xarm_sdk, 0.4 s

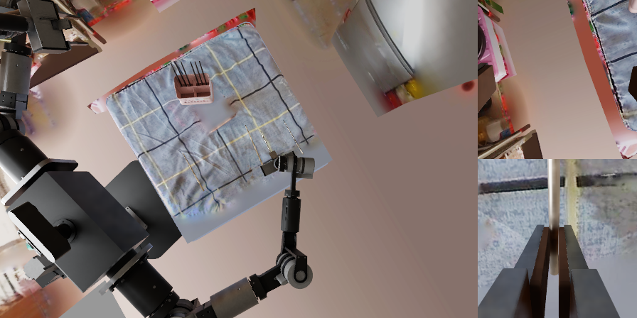R 616 -319 46, 5 -2 -100, 94 -33 5, 4. L 431 459 416, 49 -6 -87, -52 -82 -24, 74. Camera 483 -229 1387, 2 3 -100, 71 -70 0
right.set_servo_cartesian([616.0, -319.4, 45.5, 177.0, 0.1, 70.7])
right.set_gripper_position(51)
left.set_servo_cartesian([431.0, 459.1, 415.6, -164.7, -25.4, -39.0])
left.set_gripper_position(850)

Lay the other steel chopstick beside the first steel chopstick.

right.set_servo_cartesian([699.1, -346.3, 38.3, 173.2, 0.3, 74.2])
right.set_gripper_position(0)
